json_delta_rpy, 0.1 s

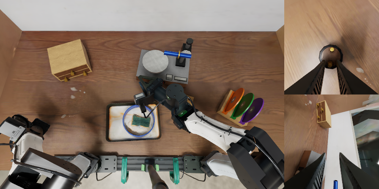R 339 41 191, 67 72 -20, 26 3 97, 33. L 152 522 58, 28 46 -84, 87 -50 1, 28. Camera 64 35 786, 34 0 -94, 0 -100 0

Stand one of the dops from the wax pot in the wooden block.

{"right": {"grip": 0.37}, "left": {"position": {"x": 0.3, "y": -0.1, "z": 0.0}, "grip": 0.00}}
